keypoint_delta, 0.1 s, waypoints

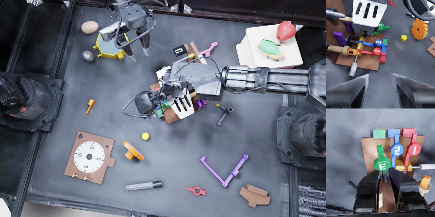R 31 645 178, 0 100 2, -42 -2 91, 7. L -77 566 294, 30 72 -63, -83 -13 -54, 33. Camera 718, -1 97 23, 100 1 0

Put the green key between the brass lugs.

R499501496499499507505500493 L549570554490459467501468462
